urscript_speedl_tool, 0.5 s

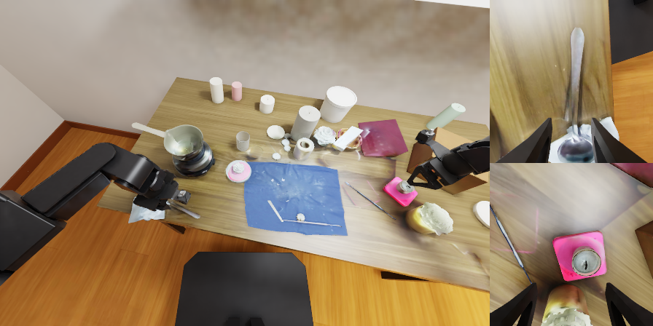R 515 469 233, -3 99 11, 90 -2 43, 63. L -204 532 178, 17 98 -5, -33 0 -94, 35. Base. Camera 579, 2 86 51, 100 -2 0

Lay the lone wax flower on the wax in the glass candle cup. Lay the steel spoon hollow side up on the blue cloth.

speedl(in_tool([0.203, -0.209, 0.013, -0.03, 0.09, 0.27]), a=5) # right
rq_move(109) # right
speedl(in_tool([0.000, 0.000, 0.000, 0.00, 0.00, 0.00]), a=5) # left
rq_move(163) # left
set_base([0.000, 0.000, 0.000])
